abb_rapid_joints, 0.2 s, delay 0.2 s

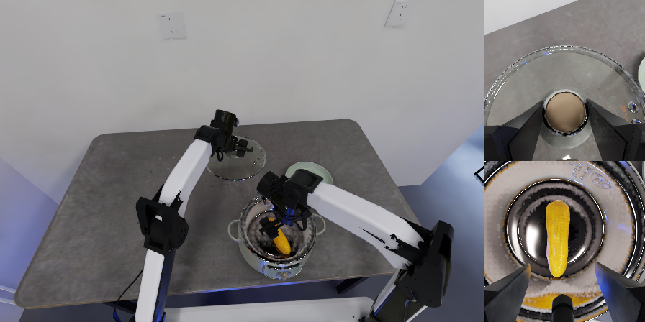R joints 47 99 91 -76 6 19, 249 -73 158, 11 -2 -99, 44 -90 6, 69. L joints -24 132 135 -52 -1 0, 547 61 195, 58 -26 -77, -41 -91 0, 45. Camera -42 57 808, 65 -2 -76, -5 -100 -1
T_ROB_R: MoveAbsJ [46.5,99.1,90.9,-75.9,6.1,19.1], vmax, fine, tool0;
T_ROB_R: g_MoveTo 68.9;
T_ROB_L: MoveAbsJ [-24.5,131.6,135.4,-52.2,-0.9,0.5], vmax, fine, tool0;
T_ROB_L: g_MoveTo 45.4;

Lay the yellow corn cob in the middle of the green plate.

T_ROB_R: MoveAbsJ [46.6,102.4,93.5,-78.5,4.8,18.4], vmax, fine, tool0;
T_ROB_R: g_MoveTo 67.8;
T_ROB_L: MoveAbsJ [-24.6,130.5,136.0,-49.8,-1.2,0.0], vmax, fine, tool0;
T_ROB_L: g_MoveTo 0.0;
